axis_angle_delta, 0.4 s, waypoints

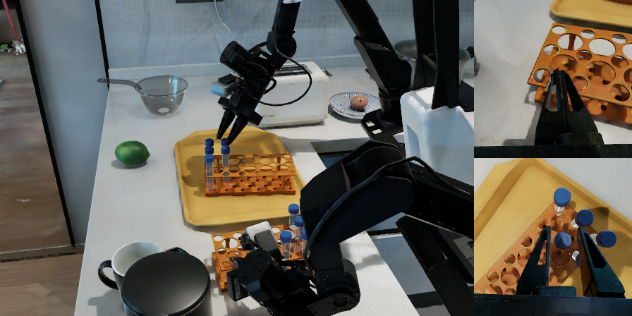R 424 -216 139, 52 41 -75, 61 -79 0, 25. L 430 120 67, 38 -88 -30, -92 -39 -4, 0. Camera 491 745 658, -8 -85 -51, -100 10 0

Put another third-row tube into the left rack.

right position: -0.1 -0.3 -2.8; rotation: 0.04 0.76 -0.65 0.8; gripper: 2.4
left position: -0.7 0.3 -1.5; rotation: 0.26 0.95 0.16 3.0
